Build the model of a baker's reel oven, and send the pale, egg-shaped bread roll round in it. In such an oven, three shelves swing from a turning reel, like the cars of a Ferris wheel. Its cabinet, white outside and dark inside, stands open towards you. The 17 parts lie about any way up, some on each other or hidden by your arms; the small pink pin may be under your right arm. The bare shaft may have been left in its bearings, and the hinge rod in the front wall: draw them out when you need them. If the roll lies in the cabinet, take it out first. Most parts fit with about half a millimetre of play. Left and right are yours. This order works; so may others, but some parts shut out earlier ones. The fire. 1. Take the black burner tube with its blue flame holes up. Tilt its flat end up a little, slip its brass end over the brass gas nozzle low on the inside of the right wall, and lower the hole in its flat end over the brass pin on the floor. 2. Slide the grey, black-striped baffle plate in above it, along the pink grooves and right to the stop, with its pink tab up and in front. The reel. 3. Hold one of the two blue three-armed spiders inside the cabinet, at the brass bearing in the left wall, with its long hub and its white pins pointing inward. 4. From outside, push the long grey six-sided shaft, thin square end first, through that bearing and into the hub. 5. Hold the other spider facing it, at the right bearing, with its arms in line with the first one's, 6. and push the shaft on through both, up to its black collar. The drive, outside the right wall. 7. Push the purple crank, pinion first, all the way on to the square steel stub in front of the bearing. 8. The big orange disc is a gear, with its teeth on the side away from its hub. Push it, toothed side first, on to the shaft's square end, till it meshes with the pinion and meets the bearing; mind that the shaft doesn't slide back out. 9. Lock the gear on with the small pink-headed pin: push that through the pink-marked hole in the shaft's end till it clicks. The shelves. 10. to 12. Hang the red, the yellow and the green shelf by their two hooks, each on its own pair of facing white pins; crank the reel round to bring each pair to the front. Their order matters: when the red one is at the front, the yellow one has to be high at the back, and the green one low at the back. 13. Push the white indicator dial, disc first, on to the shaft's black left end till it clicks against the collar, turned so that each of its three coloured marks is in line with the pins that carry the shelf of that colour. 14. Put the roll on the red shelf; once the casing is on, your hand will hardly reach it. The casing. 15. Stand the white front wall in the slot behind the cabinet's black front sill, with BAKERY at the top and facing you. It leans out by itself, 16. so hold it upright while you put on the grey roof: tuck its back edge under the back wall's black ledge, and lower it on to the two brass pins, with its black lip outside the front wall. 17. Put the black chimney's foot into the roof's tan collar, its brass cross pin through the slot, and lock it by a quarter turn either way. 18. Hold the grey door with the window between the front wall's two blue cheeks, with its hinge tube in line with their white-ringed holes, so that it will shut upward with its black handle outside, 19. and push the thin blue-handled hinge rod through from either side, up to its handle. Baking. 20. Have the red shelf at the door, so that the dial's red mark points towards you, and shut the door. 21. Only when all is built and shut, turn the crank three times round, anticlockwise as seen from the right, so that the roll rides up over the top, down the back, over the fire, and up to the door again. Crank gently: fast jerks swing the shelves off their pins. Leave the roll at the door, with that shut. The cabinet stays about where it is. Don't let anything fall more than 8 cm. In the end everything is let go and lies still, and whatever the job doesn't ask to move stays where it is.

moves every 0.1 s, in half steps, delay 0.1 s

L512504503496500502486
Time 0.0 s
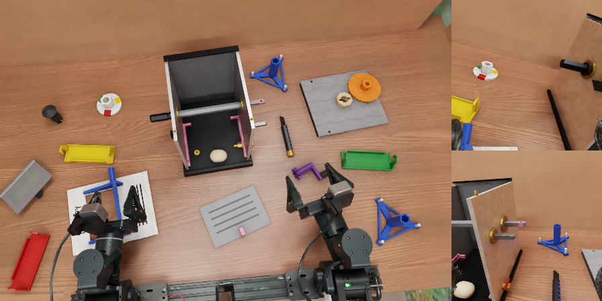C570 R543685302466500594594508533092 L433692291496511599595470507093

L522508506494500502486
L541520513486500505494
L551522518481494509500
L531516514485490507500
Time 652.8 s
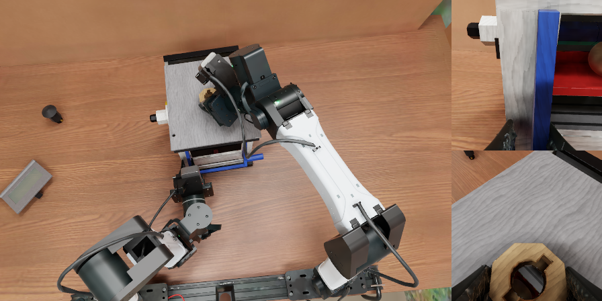C570 R486670339440570539559505581046 L473707314482512598598498519022

R497488492 L510496507
R497488492 L510496507
R497488492 L510496507
R497488492 L510496507
R497488492 L510496507
R497490492 L510496507
R497490492 L510496507
R499492490 L510496507
R501494492 L510496507
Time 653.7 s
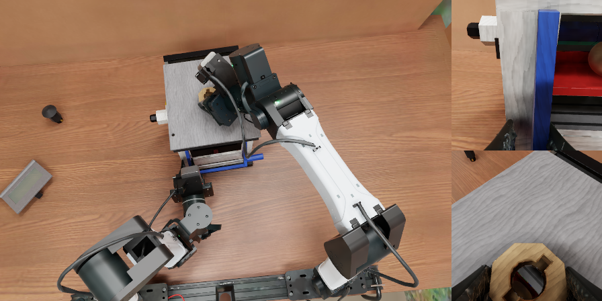C570 R486669339440569539559505581046 L473707314482512598598498519022

R501494492 L510496507
R501494492 L510496507
R501494492 L510496507
R501494492 L510496507
R501492492 L510496507
R500490494 L510496507
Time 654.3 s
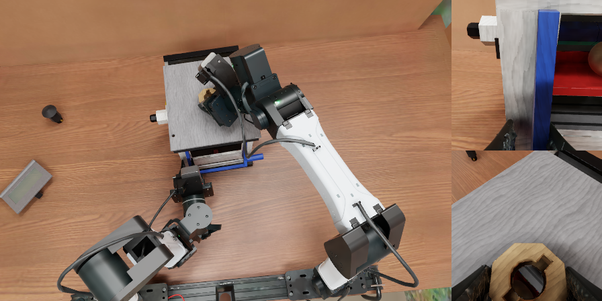C570 R486670339439569538558506581046 L473707314482512598598498519022

R500488494 L510496507
R500488494 L510496507
R500488494 L510496507
R500488494 L510496507
R500488494 L510496507
R500488494 L510496507
R500488494 L510496507
R500488494 L510496507
R500488496 L510496507
R500490496 L510496507
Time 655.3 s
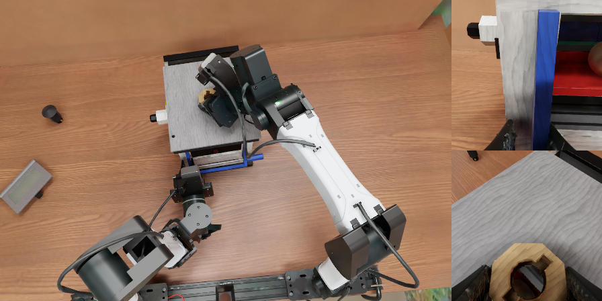C570 R486670338439569538558506581046 L473707314482512598598498519022

R500494498 L510496507
R500494498 L510496507
R500494500 L510496507
R500496500 L510496507
R500500504 L510496507
R499506510 L510496507
R499510512 L510496507
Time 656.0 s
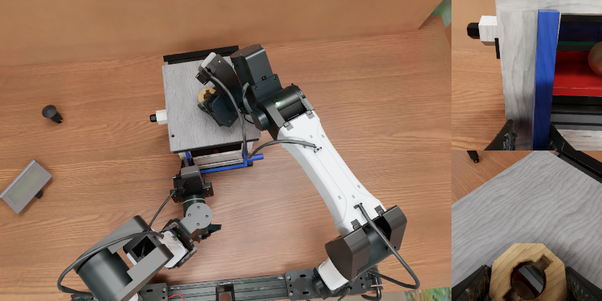C570 R486669339438568539558506581046 L473707314482512598598498519022

R499516512 L510496507
R499522514 L510496507
R497528514 L510496507
R497530514 L510496507
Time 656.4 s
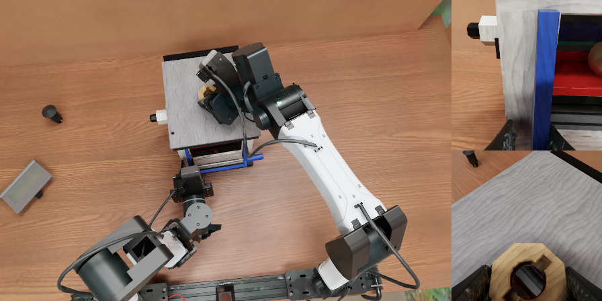C570 R486668340437567540558506581046 L473707314482512598598498519022

R497534514 L510496507
R497532512 L510496507
R497534512 L510496507
R497534510 L510496507
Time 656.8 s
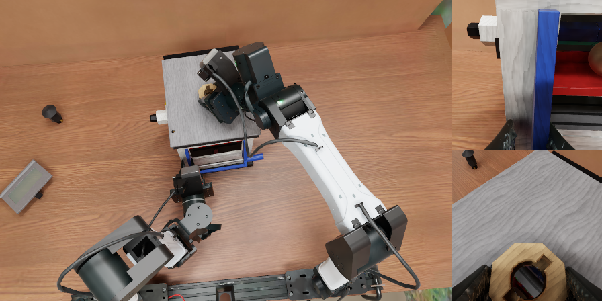C570 R486668341437566541558505581046 L473707314482512598598498519022

R497534510496500496490 L510496507
R495534510 L510496507
R497534508494500496490 L510496507
R497528508494500496490 L510496507
R497528508494500496490 L510496507
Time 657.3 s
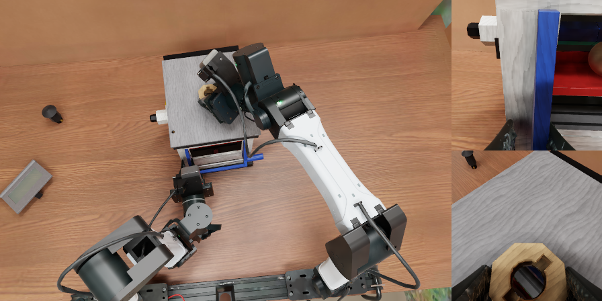C570 R486669341437566541558505581046 L473707314482512598598498519022

R497528510494500496490 L510496507
R497528510496500496490 L510496507
R497528510 L510496507
R497528508494500496490 L510496507
R497528508494500496490 L510496507
R497528508494500496490 L510496507
R497528508494500496490 L510496507
R497528508494500496490 L510496507
R497528508494500496490 L510496507
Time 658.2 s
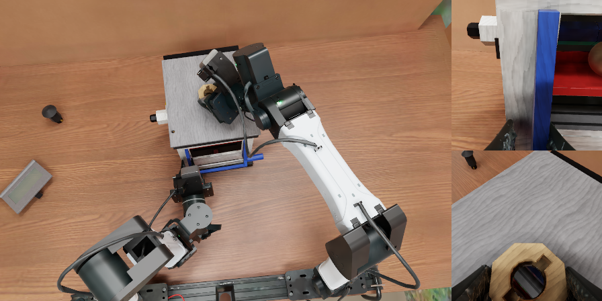C570 R486669341437566541558505581046 L473707314482512598598498519022

R497524508 L510496507
R500516506 L510496507
R500504502 L510496507
L510496507
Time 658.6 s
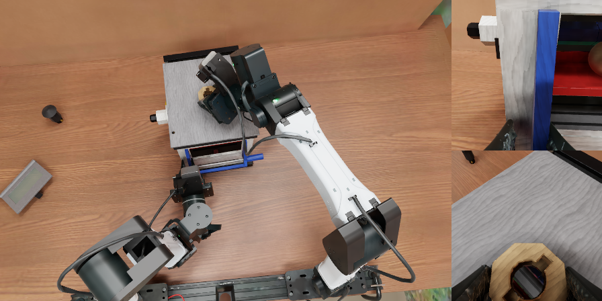C570 R485672342438568539558506581046 L473707314482512598598498519022

L510496507
L510496507
L510496507
L510496507
L510496507
L510496507
L510496507
L510496507
R500496502 L510496507
R500496502 L510496507
L510496507
R500498502 L510496507
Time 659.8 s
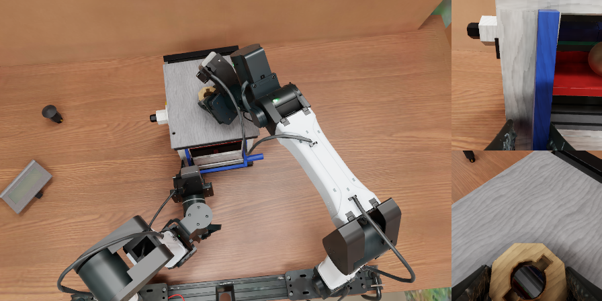C570 R486672341438568539558506581046 L473707314482512598598498519022

R500496502 L510496507
L510496507
L510496507
L510496507
R500498504 L510496507
R500502504 L510496507
R500506504 L510496507
R500508506 L510496507
R499510508 L510496507
R499510510 L510496507
R499508510 L510496507
R499508512 L510496507
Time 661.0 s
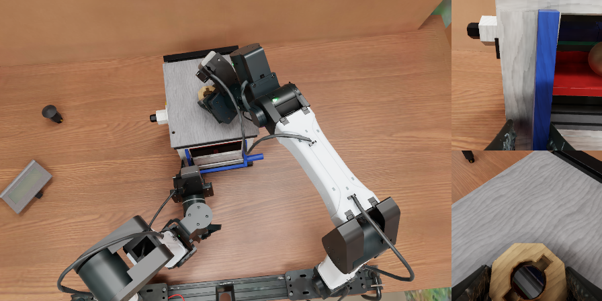C570 R485673342438568539558506581046 L473707314482512598598498519022

R499508512 L510496507
R499506512 L510496507
R499506510 L510496507
R499506510502500500490 L510496507
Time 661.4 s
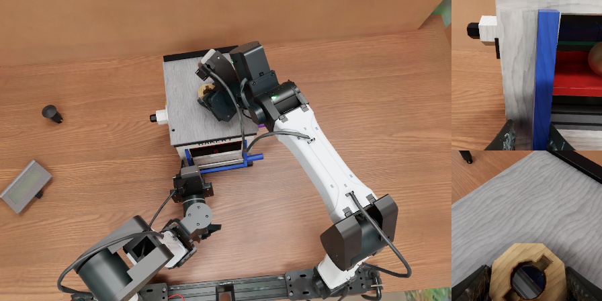C570 R485673344438568540558506581046 L473707314482512598598498519022

R499506508 L510496507
R499506508 L510496507
R499506508 L510496507
R500506506 L510496507
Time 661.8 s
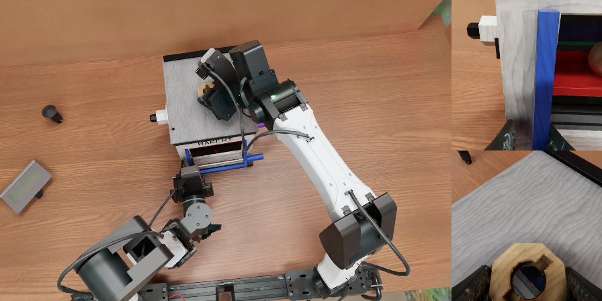C570 R485673344438568540558505581046 L473707314482512598598498519022

R500506506 L510496507
R500506506 L510496507
R502506506 L510496507
R502506506 L510496507
R500506504 L510496507
R500506504 L510496507
R500506504 L510496507
R500506504 L510496507
R500506504 L510496507
R502506504 L510496507
R502506502 L510496507
R502506502 L510496507
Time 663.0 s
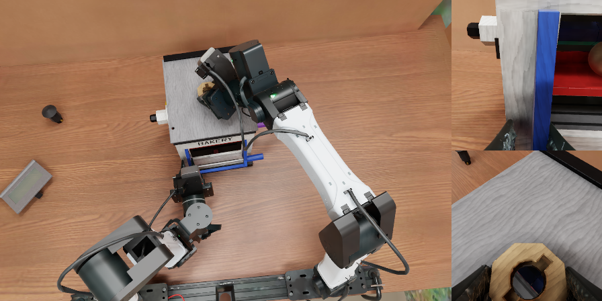C570 R485673345438567540558505581046 L473707314482512598598498519022

R502504502 L510496507
R502504502 L510496507
R500504500 L510496507
R502504500 L510496507
R502504502 L510496507
R500504500 L510496507
R500504500 L510496507
R500504500 L510496507
R500504500 L510496507
R502504500 L510496507
R500504500 L510496507
R500506502502500500490 L510496507
R502508502 L510496507
R502510502504502500490 L510496507
R502512502506502500490 L510496507
R502512502506502500490 L510496507
R502512502 L510496507
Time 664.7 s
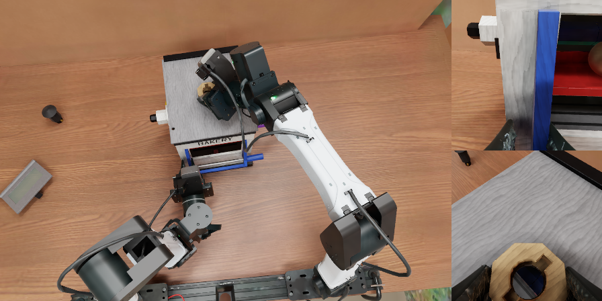C570 R485673345437566541558504582046 L473707314482512598598498519022

R502514502504502500490 L510496507
R504514502506502500490 L510496507
R504516502 L510496507
R504516502 L510496507
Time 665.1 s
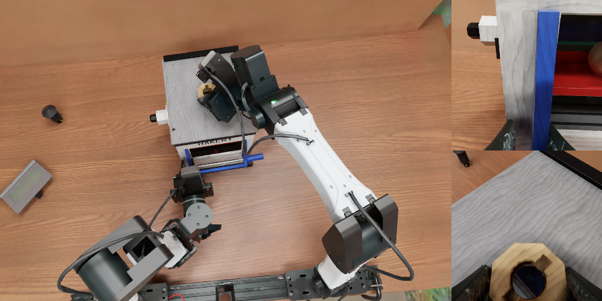C570 R485674345437565543558502582046 L473707314482512598598498519022

R502516502 L510496507
R502516502 L510496507
R502514502 L510496507
R502512502 L510496507
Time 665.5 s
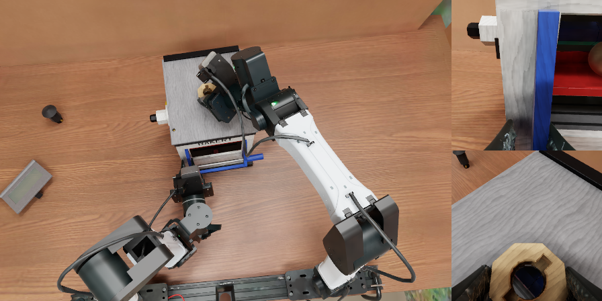C570 R485674345437564543558502582046 L473707314482512598598498519022

R502512502 L510496507
R502512502 L510496507
R502512502 L510496507
R502512502 L510496507
R502512502 L510496507
R502512502 L510496507
R502512502 L510496507
R502512502 L510496507
R502512502502502498524 L510496507
R502512502502502498524 L510496507
R502512500500502498520 L510496507
R507522492494502496500 L510496507
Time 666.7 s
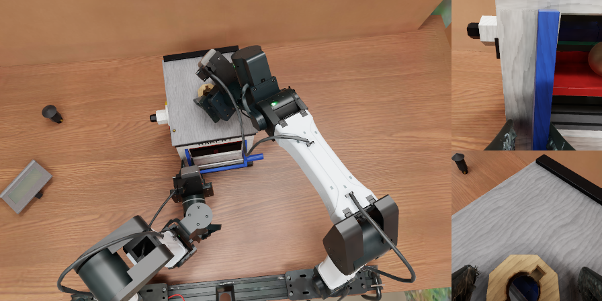C570 R484673346436561546558500582068 L473707314482512598598498519022

R507522492494502496500 L510496507
R507522492494502496500 L510496507
R507522492494502496500 L510496507
R507522492494502496500 L510496507
R505518492496500496500 L510496507
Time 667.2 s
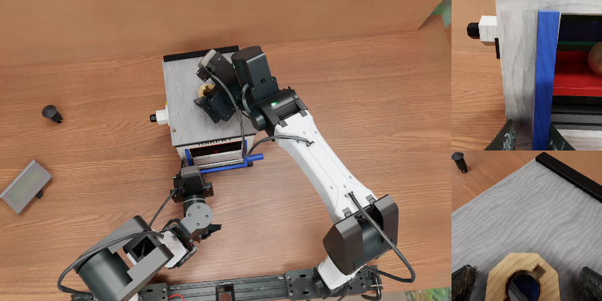C570 R485674346436562545558500581069 L473707314482512598598498519022

R502512494 L510496507
R502506494 L510496507
R502506494 L510496507
R500506494 L510496507
R500506494 L510496507
R502506494 L510496507
R502506494 L510496507
R502506494 L510496507
R500506494 L510496507
R502506494 L510496507
R502506494 L510496507
R502506494 L510496507
R502506494 L510496507
R500506494 L510496507
R502506496 L510496507
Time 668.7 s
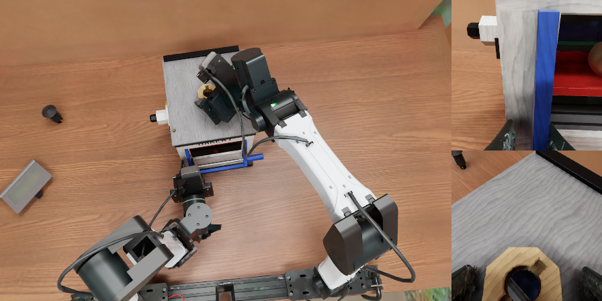C570 R485675346437563545558500581069 L473707314482512598598498519022

R500506496 L510496507
R500504496 L510496507
R500504496 L510496507
R500504496 L510496507
R500504496 L510496507
R500504496 L510496507
R502504496 L510496507
R507500492 L512494501500502500512
R511496489 L512492495500502500512
R522482480 L518488479500504500506
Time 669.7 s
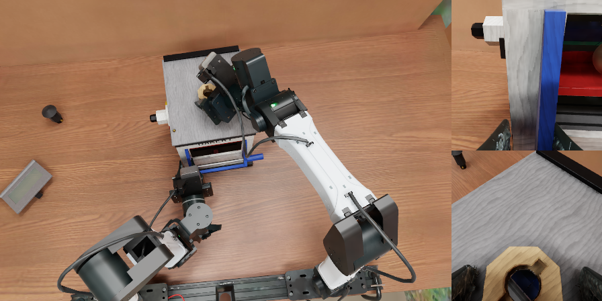C570 R485675346437563545558500582069 L472707314479512597598498521031

R532472474 L525484466500508498500
R548458471498502502500 L526474448502506494500
R556446470500502506500 L519472433504504494500
R566440471497506512467 L497472430501500490526
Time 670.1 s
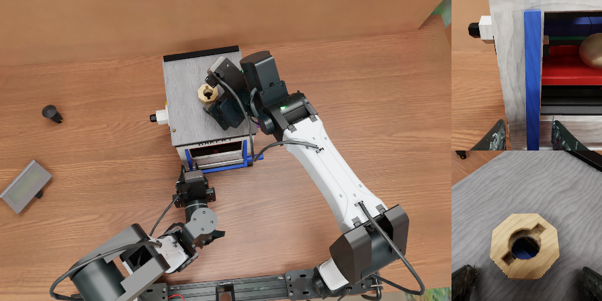C570 R492674341440567543560502580069 L475706309481513597598501519034

R568440469495506518467 L479472434497496488526
R550450476495504518484 L477468452501494480511
R548460473490506521500 L465468457502492470500
R554468470484510525500 L447480454494490471500
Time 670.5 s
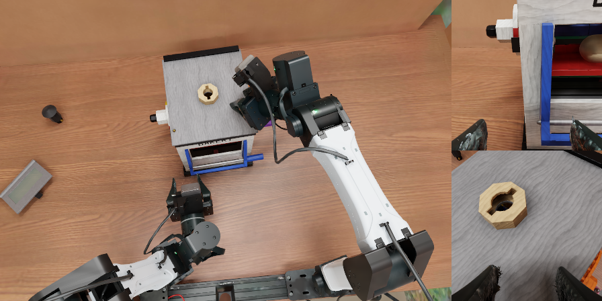C570 R504669338440567544565508576037 L472703301480517596598503520059

R554470472484512525500 L447476456496490468500
R554462468486514529500 L444474470501484458500
R555462462484514531500 L433486479497480460500
R545466465484512529500 L445488488499482464500
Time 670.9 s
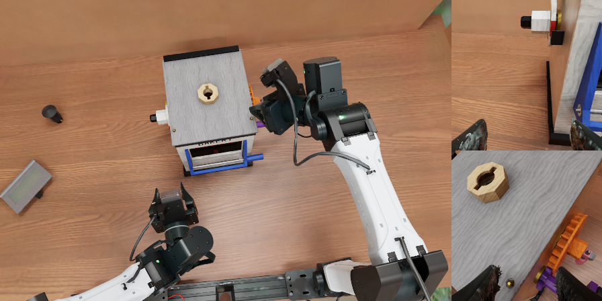C570 R516669334439567543571522567037 L461701294474526593596500527059

R539464467486512531500 L453488513503480462500
R537468463484514533500 L452496533502476468500
R531470466486512529500 L461498533500480476500
R520474473490512527500 L469496544501482480500
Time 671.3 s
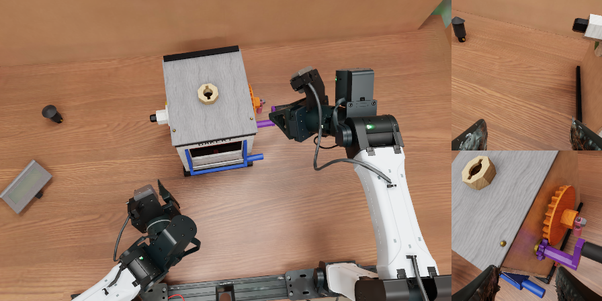C570 R526668329436564542574538555037 L448701296462531587590490543059

R512482477490512527500 L468496554503482480500
R514488479486514529500 L459498561503480484500
R509490487488516529500 L456502557501482488500
R503494492488516529500 L452502555501484490500
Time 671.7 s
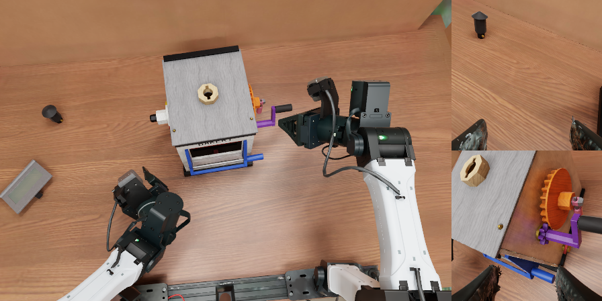C570 R530670325433561543574550544037 L439702304450533580580482557059

R498500494486516529500 L450502555503484490500
R496492496490512521500 L471498542502492494500
R496494496490512521500 L469500538502494494500
R496496496492514524500 L457500539502492494500
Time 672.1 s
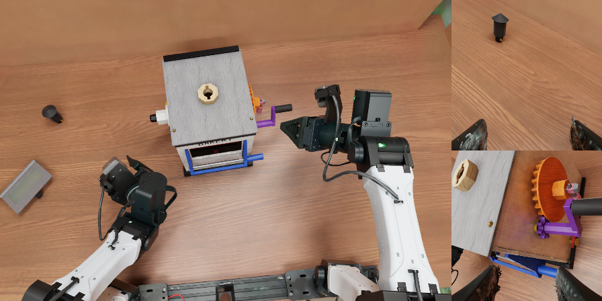C570 R531674324432558544572561532037 L428704311442535573571479567059

R498504494488516525500 L441502544502486494500
R496496494490512521500 L463500533502494496500
R496496496488512521500 L464500531504496496500
R496498496490514523500 L454500531504494496500
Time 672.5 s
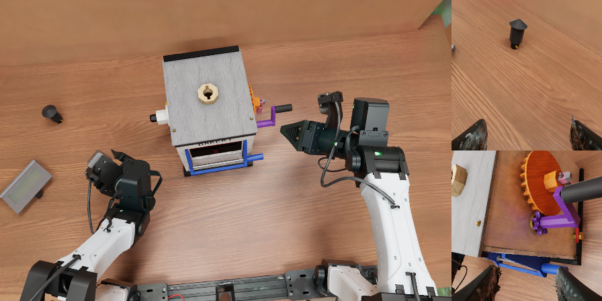C570 R531678323431556545569569521037 L418706315435536567564478574059

R498506494486516525500 L437506534504488496500
R498498494488512521500 L460502527502494498500
R498498494488512523500 L461500535502494500500
R499502492490514525500 L455498543504492502500
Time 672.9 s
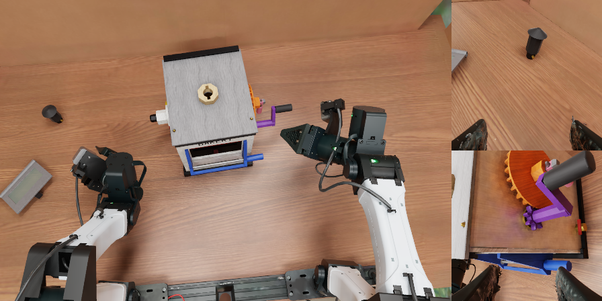C570 R532683322430554547565576509037 L407709318429536561556477579059

R497506490486514525500 L447500546504490504500
R497510486482516527500 L452506557499490510500
R499510488482516529500 L459508569495488514500
R499510486484516527500 L465506570495488516500
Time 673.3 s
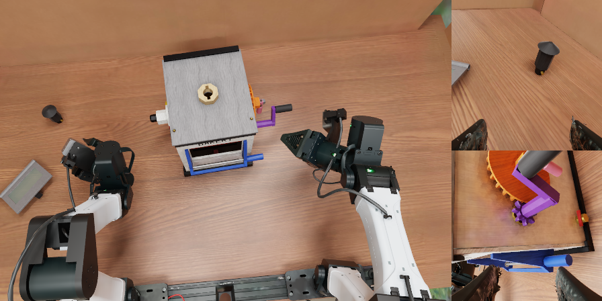C570 R532688320429551549557582496037 L397711325423533554550478584059

R497508486484516529500 L471508568495484520500
R497508486484514529500 L473512568492480522500
R497508484482514529500 L477520571488478523500
R497512482480516529500 L473526566488478523500
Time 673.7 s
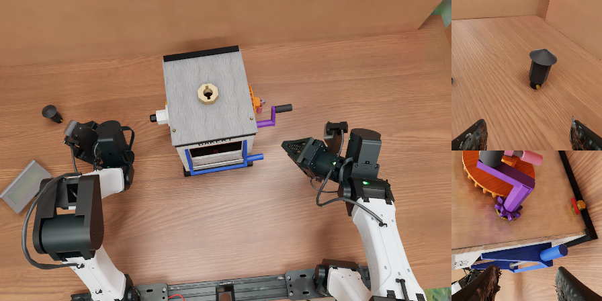C570 R533694317428548550546587482037 L392716338416528546544485589059

R496514478480516531500 L472530560490478523500
R497510482482514529500 L474526548491482519500
R496516478478516532500 L469524536489484515500
R496518476478518532500 L466516532493488514500
